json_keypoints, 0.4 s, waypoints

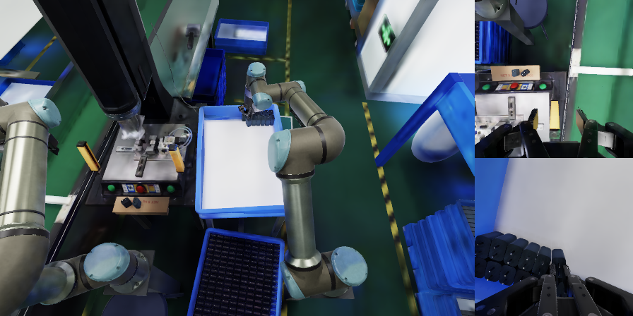R 756 -83 77, 8 6 -99, -37 93 3, 13. L 340 643 337, 8 0 -100, 0 100 0, 59. Camera -145 -28 1070, 54 0 -84, 2 -100 1
{"right": {"points": [746.1, -90.7, 196.5, 762.0, -98.9, 76.7, 749.6, -68.0, 77.6]}, "left": {"points": [330.1, 643.1, 456.2, 339.9, 683.0, 336.7, 340.0, 603.8, 336.6]}}

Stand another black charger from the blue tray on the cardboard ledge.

{"right": {"points": [746.0, -90.7, 189.9, 759.4, -92.8, 70.3, 751.9, -74.2, 70.8]}, "left": {"points": [329.8, 643.0, 456.4, 339.6, 683.2, 336.9, 339.7, 603.4, 336.7]}}
